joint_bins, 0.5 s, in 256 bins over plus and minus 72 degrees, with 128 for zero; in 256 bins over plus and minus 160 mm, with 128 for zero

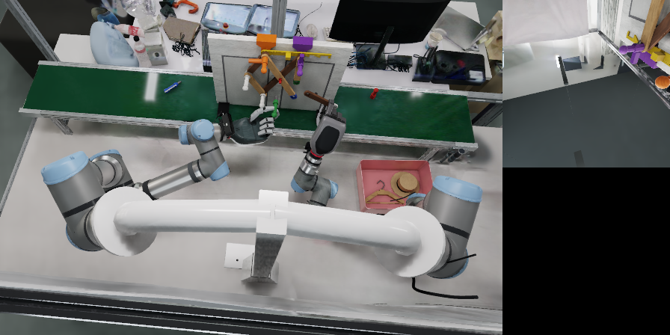R joints 25 -56 76 -52 -38 143, 639 -227 391, 96 25 12, 0 -45 89, 25, tips -35 109 199, -34 150 200, -24 122 123, -46 121 109, -64 115 91. L joints -42 -131 -110 33 109 -68, 576 -17 421, 65 -52 55, 4 -70 -71, 14, tips 40 114 192, 37 143 194, 26 121 119, 47 120 105, 66 113 87. Camera -203 24 1623, 40 3 -92, 8 -100 0

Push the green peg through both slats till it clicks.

133 132 121 124 131 136 0 128 128 128 128 128 128 128 128 128 128 128 128 128 128 128 134 118 146 98 114 111 0 128 128 128 128 128 128 128 128 128 128 128 128 128 128 128
